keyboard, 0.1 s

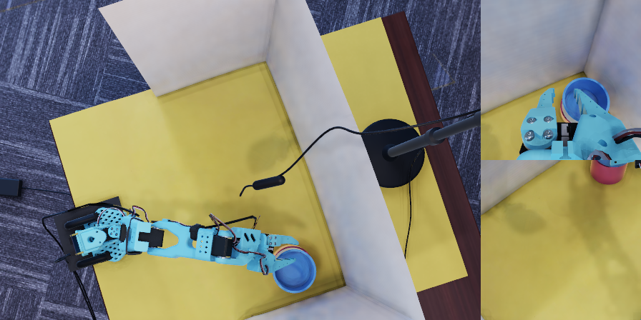R 88 1315 -71, 76 64 -10, -12 0 -99, 22. Camera 1494, 0 100 7, 100 0 0

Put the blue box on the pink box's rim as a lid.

esc
